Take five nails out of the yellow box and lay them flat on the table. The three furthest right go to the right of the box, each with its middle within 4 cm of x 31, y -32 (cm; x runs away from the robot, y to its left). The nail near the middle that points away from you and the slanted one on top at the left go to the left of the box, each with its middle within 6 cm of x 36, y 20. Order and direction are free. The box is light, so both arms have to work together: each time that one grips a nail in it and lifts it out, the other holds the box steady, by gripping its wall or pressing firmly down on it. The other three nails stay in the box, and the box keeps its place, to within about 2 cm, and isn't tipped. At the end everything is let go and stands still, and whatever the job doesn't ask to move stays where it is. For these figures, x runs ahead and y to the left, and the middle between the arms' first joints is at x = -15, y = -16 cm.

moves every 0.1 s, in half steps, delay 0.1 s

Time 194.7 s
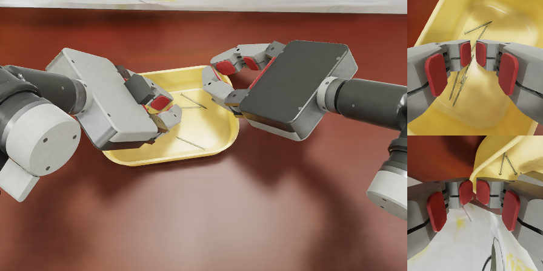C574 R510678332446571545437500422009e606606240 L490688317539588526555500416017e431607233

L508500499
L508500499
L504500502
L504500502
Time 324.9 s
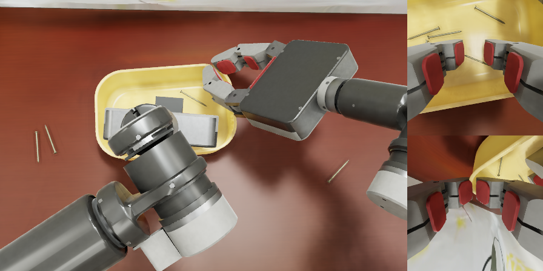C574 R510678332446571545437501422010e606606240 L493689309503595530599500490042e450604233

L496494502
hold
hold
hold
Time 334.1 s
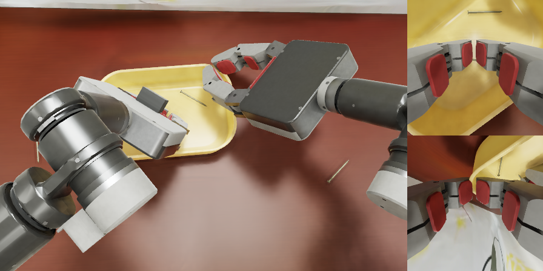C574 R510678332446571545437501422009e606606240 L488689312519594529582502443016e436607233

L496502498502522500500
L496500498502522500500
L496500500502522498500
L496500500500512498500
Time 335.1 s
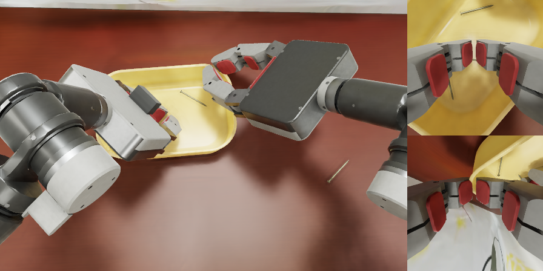C574 R510678332446571545437501422009e606606240 L488689312526593526568502426016e431606234

L494502502502516500500
L494500502502514498500
L496500502502516498500
L496500502502518498500
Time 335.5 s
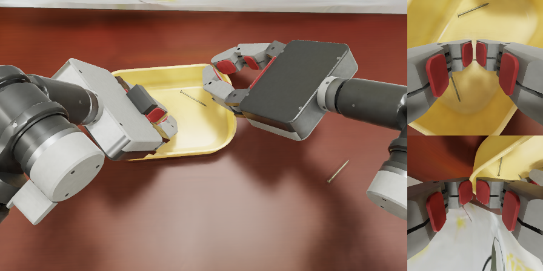C574 R510678332446571545437501422009e606606240 L487689312530592524558502419016e429605234

L496500500502518496500
L496500500504518496500
L496500500504518496500
L496500498502518496500
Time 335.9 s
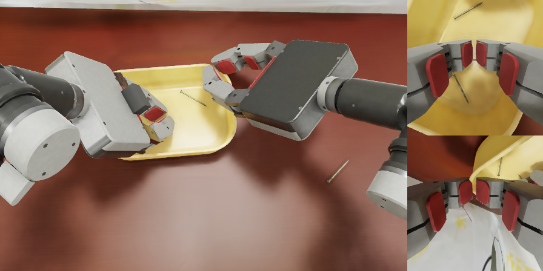C574 R510678332446571545437501422009e606606240 L487689312536591522547503412016e427603235

L496498500502518496500
L496498500502518496500
L498500500500510498500
hold
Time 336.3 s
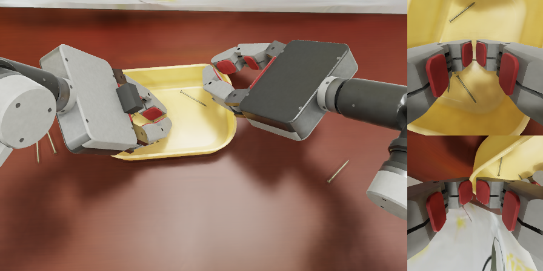C574 R510678332446571545437501422009e606606240 L486689312542589518534503406016e427599236

hold
hold
hold
L500496500
L500490502498498502500
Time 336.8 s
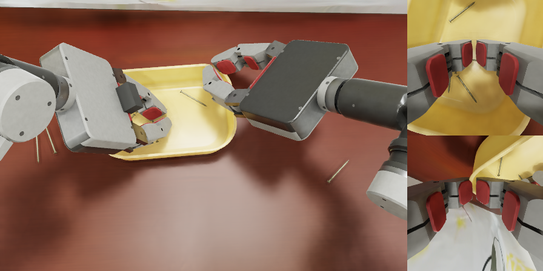C574 R510678332446571545437501422009e606606240 L486689312542589517533503406016e428598236

L502488502498494504500
L502486502498492504500
L500490500498490502500
L498490500498488502500
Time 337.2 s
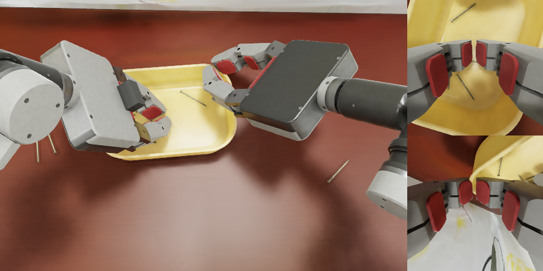C574 R510678332446571545437501422009e606606240 L486687312538591517538502407017e428597237

L500494498498486502500
L500498498496482502500
L500500498496480504500
L498500498496480504500
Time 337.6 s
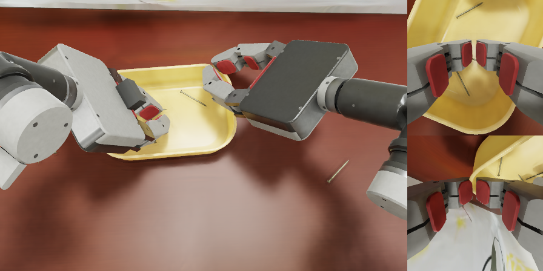C574 R510678332446571545437501422009e606606240 L485686311534592520550500413017e428599236

L500500496496480502500
L500500498498480502500
L500500498498480502500
L500500496496480502500
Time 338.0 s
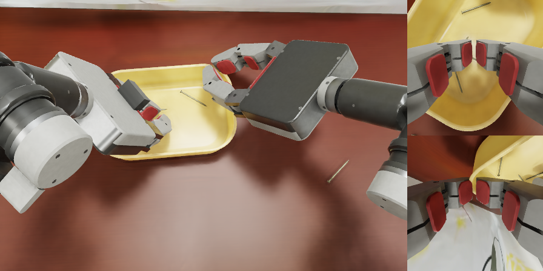C574 R510678332446571545437501422009e606606240 L484686311529593522561500421017e428602235

L502500498496480502500
L500500498496480504500
L500500496496480504500
L502498498496480502500
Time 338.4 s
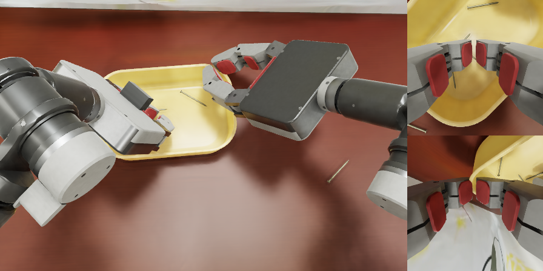C574 R510678332446571545437501422009e606606240 L484686310522595524575499434017e432602235

L500498498496480502500
L498500498496480502500
L500500498498480502500
L500500498498480504500
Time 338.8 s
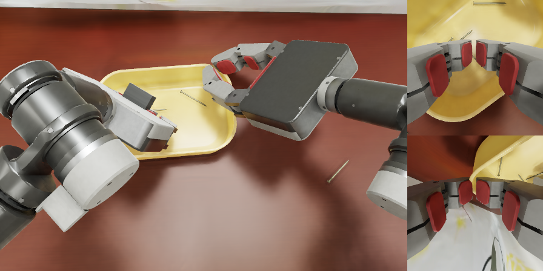C574 R510678332446571545437501422009e606606240 L484687310517596524584499446017e435602236

L500498498496480504500
L500498498496482502500
L500498498498484500500
L500500496498486500500
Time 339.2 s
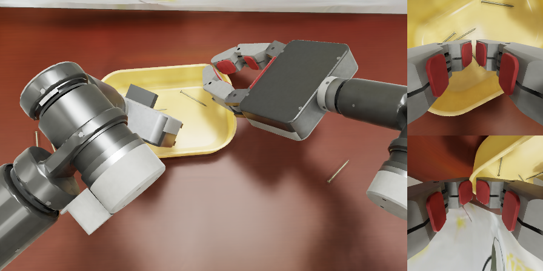C574 R510678332446571545437501422009e606606240 L483687309511597523591499459017e439601236

L500502496500486500500
L500500498500486500500
L498502498498486500500
L498500498498486500500
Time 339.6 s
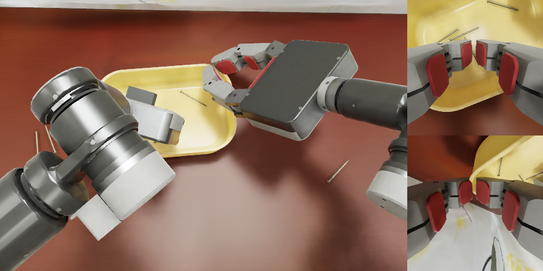C574 R510678332446571545437501422009e606606240 L483687308508597524595499470017e441601235

L500500496498486500500
L500500496500486500500
L498500498500486500500
L498502498498486500500
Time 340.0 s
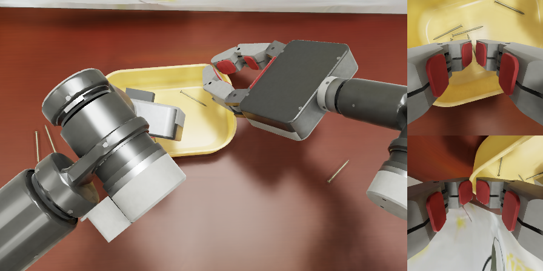C574 R510678332446571545437501422009e606606240 L482687308506597524598499480017e443601235

L500502496498486500500
L500500496500486500500
L498500498500486500500
L498502498498486500500
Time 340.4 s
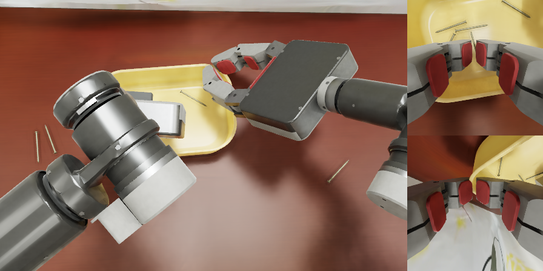C574 R510678332446571545437501422009e606606240 L481687307503597523600500491017e444601235

L500500496498486500500
L500500498500486500500
L500502498498486500500
L498500496498486500500e502488504
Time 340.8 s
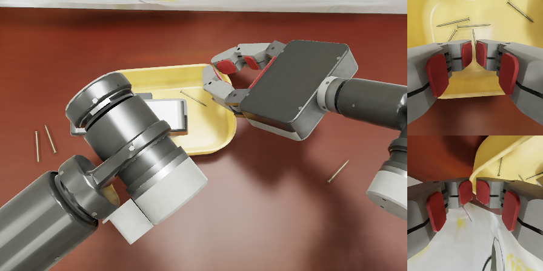C574 R510678332446571545437501422009e606606240 L481688306499598522600500502017e447600235

L498498498500486500500e500490504
L498502498500486500500
L500506498500492500500
L500508500500496500500
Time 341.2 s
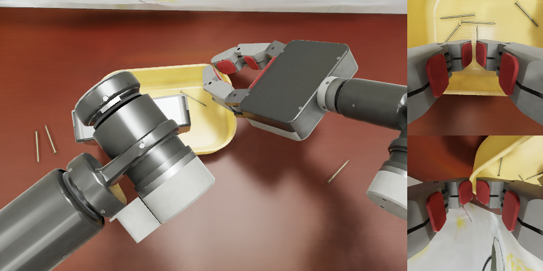C574 R510678332446571545437501422009e606606240 L481688305498598521599499513017e448598235

hold
hold
hold
hold
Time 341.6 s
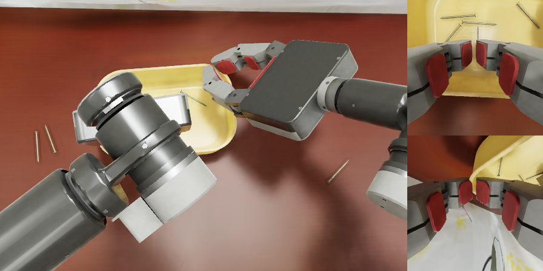C574 R510678332446571545437501422009e606606240 L480689305497598521599500514017e448598235

L500500498500502500500
L500500496
L502500496500504500500
L502500496
L500500496500504500500
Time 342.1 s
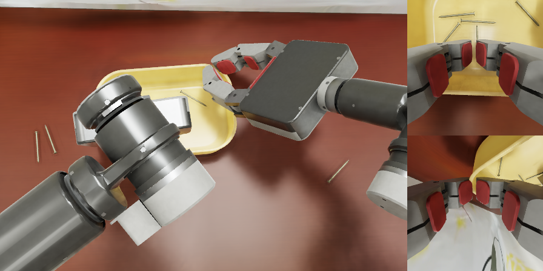C574 R510678332446571545437501422009e606606240 L481689305498598521599499513017e448599235

L500500496
L502502494500504500500
L500502496
hold
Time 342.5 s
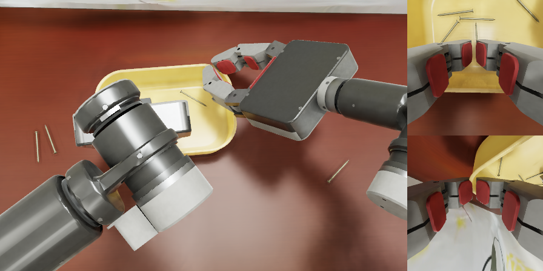C574 R510678332446571545437501422009e606606240 L481689304498598521599499511017e447600235

hold
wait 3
L500504500
hold
hold
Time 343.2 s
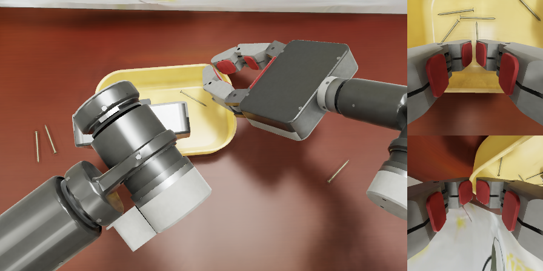C574 R510678332446571545437501422009e606606240 L481689304498598521599500510017e446601235

L500504500
hold
hold
L500504500
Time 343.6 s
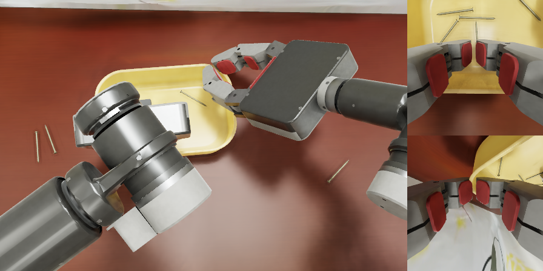C574 R510678332446571545437501422009e606606240 L481690304499598521600499510017e446601235

hold
hold
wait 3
L500500496
L500502494502500500500
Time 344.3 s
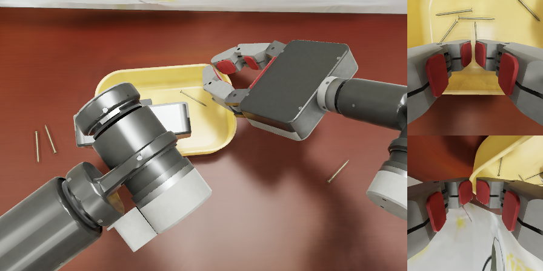C574 R510678332446571545437501422009e606606240 L481690304499598522600499510016e446602235

L500502496504500500500
L500502494504500500500
L500502494504500502500
L502502494
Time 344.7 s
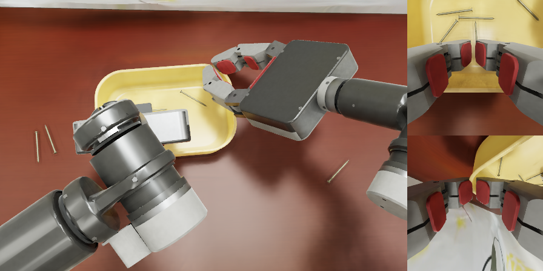C574 R510678332446571545437501422009e606606240 L481690304499597525600499509017e444605233

L502502494502502500500
L500502494504500500500e499526488
L500504496e503520490
L502504496
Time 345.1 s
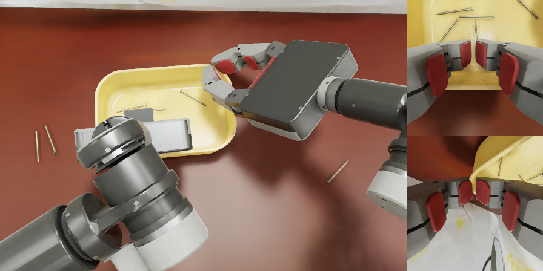C574 R510678332446571545437501422009e606606240 L481690303498596528600499509016e444609232

hold
hold
L500500500502500500500
L498500502506500500500
L498502500506500502500
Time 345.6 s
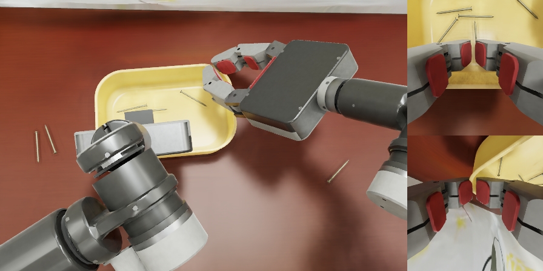C574 R510678332446571545437501422009e606606240 L482690303498596529600499509016e444610231

L498502500504500502500
L500500500506500500500
L500500502506500500500e507526483
L500502502506500502500e513524483
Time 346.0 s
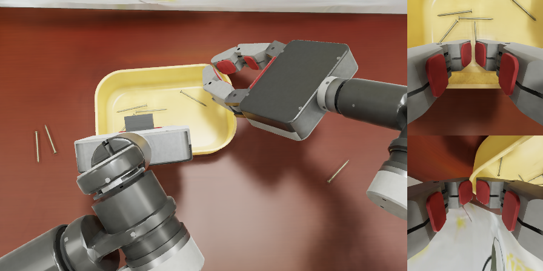C574 R510678332446571545437501422009e606606240 L482689303498594533600499509016e442613230

hold
hold
hold
hold
